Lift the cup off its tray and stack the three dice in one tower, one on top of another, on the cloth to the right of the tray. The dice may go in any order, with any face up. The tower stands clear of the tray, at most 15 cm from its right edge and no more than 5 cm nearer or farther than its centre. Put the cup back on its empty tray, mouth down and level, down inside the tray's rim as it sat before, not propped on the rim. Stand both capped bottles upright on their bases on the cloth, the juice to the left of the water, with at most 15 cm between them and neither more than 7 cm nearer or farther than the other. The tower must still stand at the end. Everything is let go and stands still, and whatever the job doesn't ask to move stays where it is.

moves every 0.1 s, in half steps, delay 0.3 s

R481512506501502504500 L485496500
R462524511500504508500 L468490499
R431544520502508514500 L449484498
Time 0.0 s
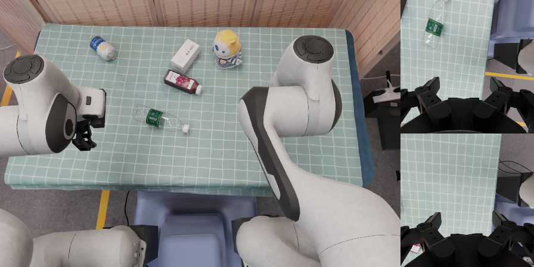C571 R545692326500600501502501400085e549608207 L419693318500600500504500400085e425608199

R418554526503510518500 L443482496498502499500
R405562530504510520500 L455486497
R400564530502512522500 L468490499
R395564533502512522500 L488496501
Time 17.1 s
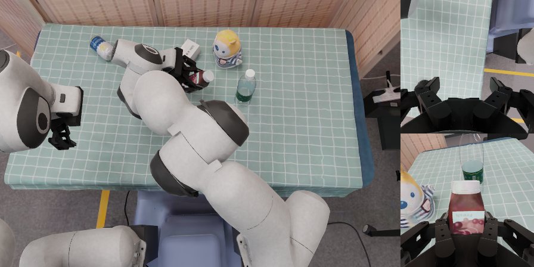C571 R497738382581558503495512401047e493640288 L406690317500600499503499400085e425608200

R534490482495484449490
R529494485495486456490
R522496489497486461490
R517492495498490473490
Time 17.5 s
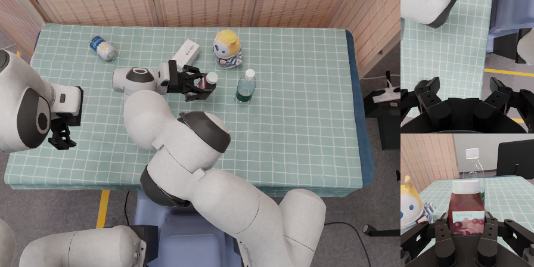C571 R504736377596526512510507401047e486647285 L406690317500600499503499400085e425608200

R512490497499494482490
R504492501500498492490
R501490502
R499492504
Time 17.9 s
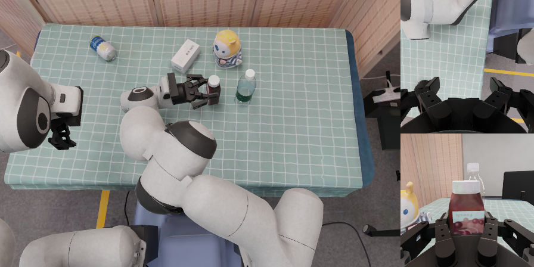C571 R509737374598502519519500402047e481654282 L406690317500600499503499400085e425608200

R499494502
R501494502
R501494502
R501496502
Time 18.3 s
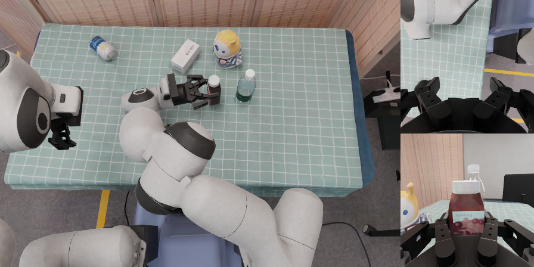C571 R509736374598500520520500402047e481655282 L406690317500600499503499400085e425608200

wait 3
R500510500
R500520500
R500526500
R500520500
R501512502
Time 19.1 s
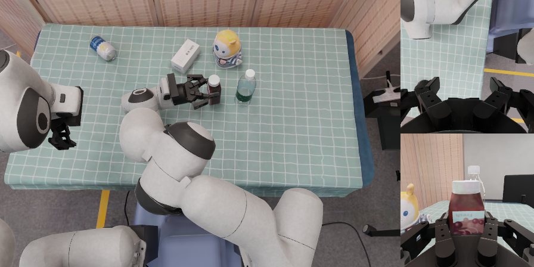C571 R509736375598500520520500402047e480655282 L406690317500600499503499400085e425608200

R500514500
R500520500
R500520500
R500514500
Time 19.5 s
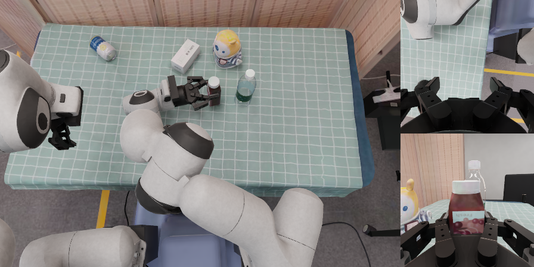C571 R509739375598499520520500402047e480658283 L406690317500600499503499400085e425608200

R500510500
R499508498
R500508500
R500506500
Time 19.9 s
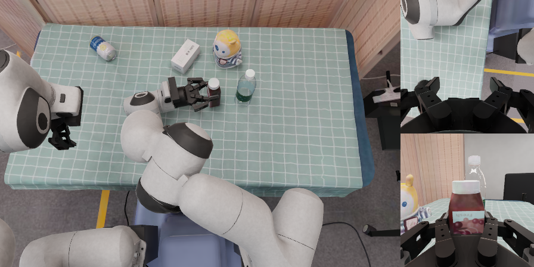C571 R509742375598499520520499402047e480660283 L406690317500600499503499400085e425608200

R500504500
R500504500
R501504498
hold
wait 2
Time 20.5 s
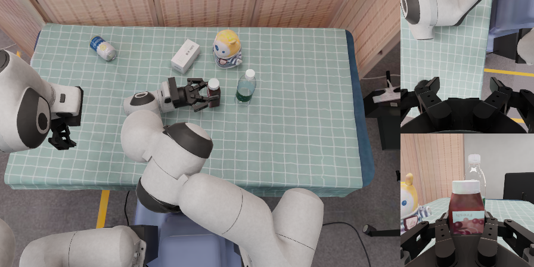C571 R509743375598500520520500402047e480660283 L406690317500600499503499400085e425608200

hold
R500500500501500502538 L489512514
R500500500501500502538 L479526527
R500498500500500500538 L460548549
R500500500500500500530 L452558562
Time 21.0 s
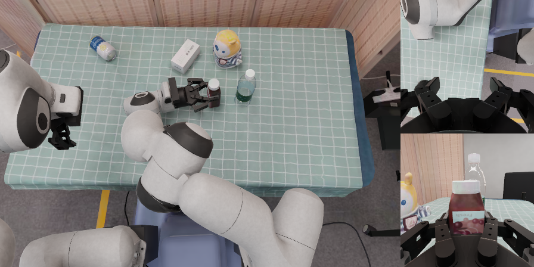C571 R509743375598500520520500402047e480660284 L406690318500600500503500400085e425607202

R500502500500498500521 L444564573
R498502501500498500512 L441566576
R487500498 L439568576
R475498495 L439568576
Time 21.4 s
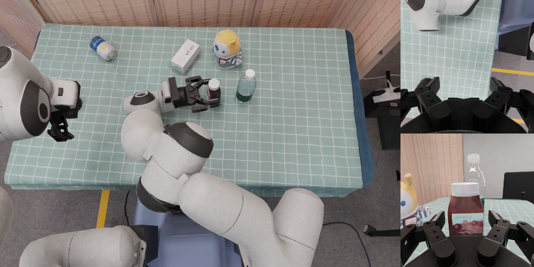C571 R509743375598500520520500402077e480660284 L398700328500600499504499400085e422602216

R451498489 L444568577
R437502485 L444566579
R429498486 L442568578
R433492486 L442568578
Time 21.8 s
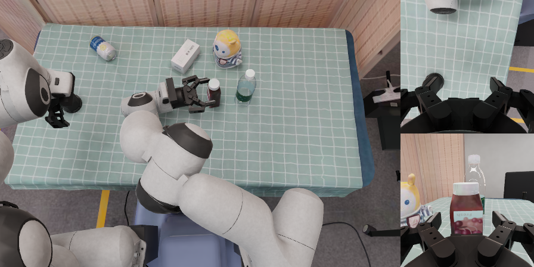C571 R506743374598500521521500402085e479660283 L386715343500600499504499400085e418600241

R472482496 L442568578
R502478501 L444568577
R518486503 L450560569
R505496503 L457550561
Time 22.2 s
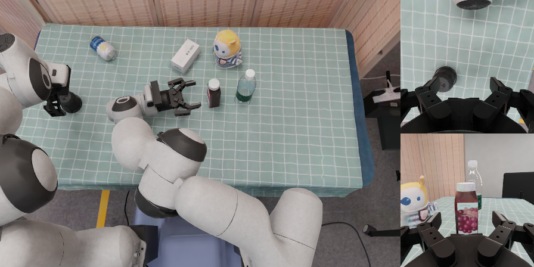C571 R492741371598500521521500402085e477664281 L374730358499600499503499400085e414605265

R496502499 L471532542
L479520529
L491508513
L499500504
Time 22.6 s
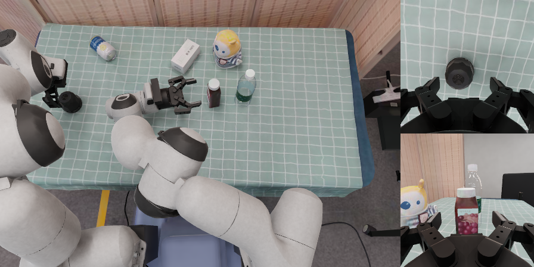C571 R494739371598500520520500402085e478662281 L364742371499600499503499400085e409615282

hold
hold
hold
hold
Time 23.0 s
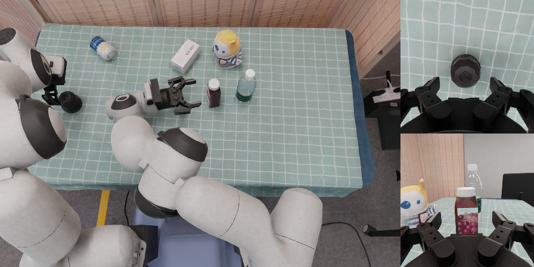C571 R494739371598500520520500402085e477663281 L362744374499600499503499400085e408617285

hold
hold
hold
hold
L496522501
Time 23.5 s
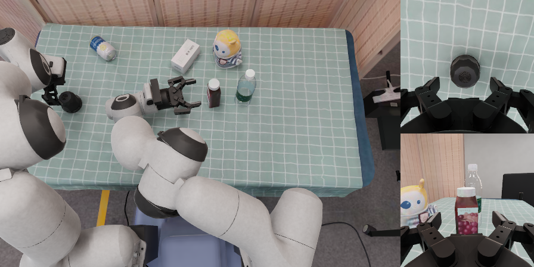C571 R494739372598500520520500402085e477663281 L363744374500600499503499400085e408618285

L494542500
L492540502
L497532505
L500518506
L499524502
L497528503
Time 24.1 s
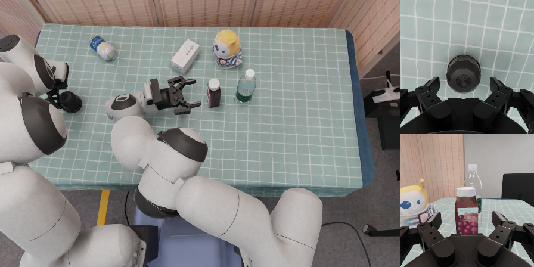C571 R494739372598500520520500402085e477663281 L362751373500600499503499400085e407620288

L499520504
L499514504
L499514502
L497516503
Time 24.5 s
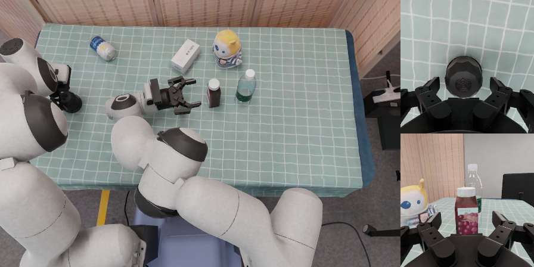C571 R494739372598500520520500402085e477663281 L362755373500600499503499400085e406622290

L499516504
L499512504
L499506502
L497502503
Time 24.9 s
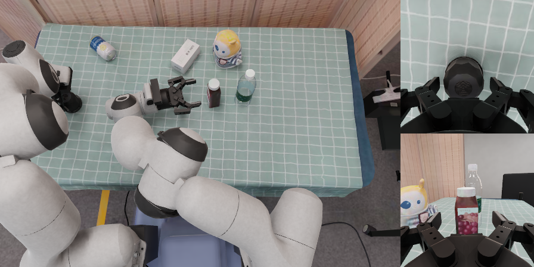C571 R494739372598500520520500402085e477663281 L362757373500600499503499400085e406623291

hold
hold
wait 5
L500500500500500500460
L500500500500500500460
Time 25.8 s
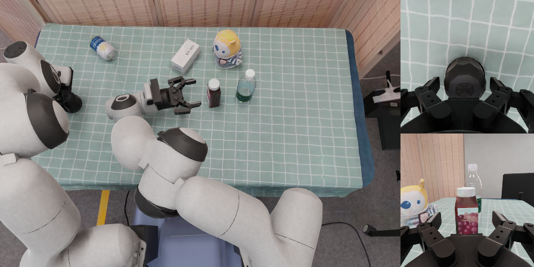C571 R494739372598500520520500402085e477663281 L362759374500600499503499400085e405624292

L500502500500500500460
L500502500500500500460
L499504498500500500460
L499504498500500500460
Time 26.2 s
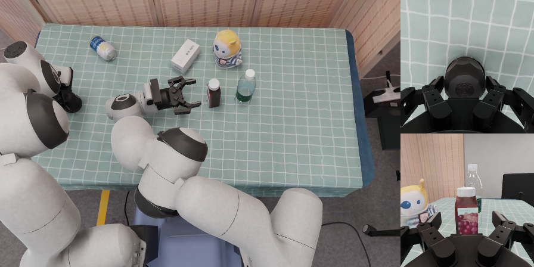C571 R494739372598500520520500402085e477663281 L362759374500600499503499400070e405624292

L499498498500500500460
L499492498
L499480498
L501468498
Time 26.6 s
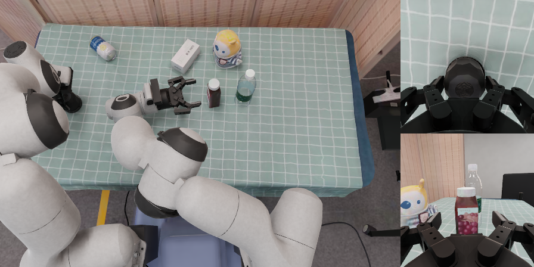C571 R494739372598500520520500402085e477663281 L362758374500600499503499400069e405624292

L501462498
L501464496
L499480496
L501492496
hold
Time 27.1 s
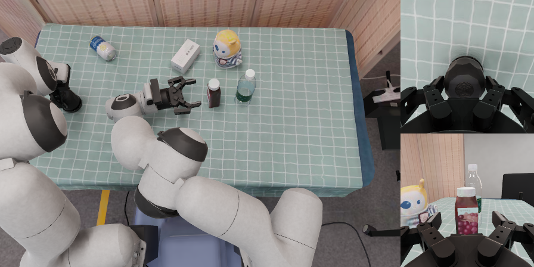C571 R494739372598500520520500402085e477663281 L362753374501600500503500400069e406622290

hold
hold
hold
hold
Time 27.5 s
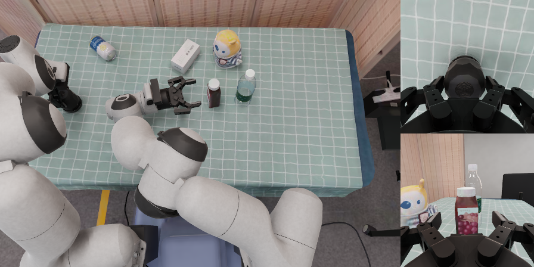C571 R494739372598500520520500402085e477663281 L362752374501600500503500400069e406621289

hold
hold
hold
hold
